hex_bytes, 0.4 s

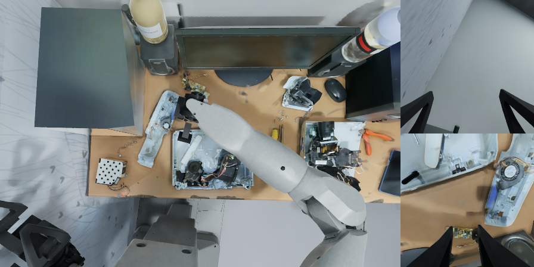R -32 856 121, -7 100 6, -96 -9 25, 33. L -306 400 -115, -2 -73 69, 90 -31 -31, 90. Camera 957, 0 100 5, 100 0 0

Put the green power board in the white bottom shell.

4C496680888A67D5DEA0580080080080080080001D
